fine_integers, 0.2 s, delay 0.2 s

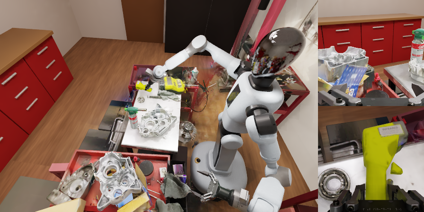R 706 -333 98, 44 -24 -87, -29 -95 12, 34. L 299 462 257, 89 -36 -27, -37 -93 -1, 102. Camera 435 730 1100, 9 -65 -75, -99 -14 0
70598,-33272,9826,28369,-3702,7131,3438,29913,46246,25659,22938,-4467,17444,10175

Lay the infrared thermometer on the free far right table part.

70221,-36018,7864,26945,-7776,6394,0,29913,46246,25659,22938,-4467,17444,10180
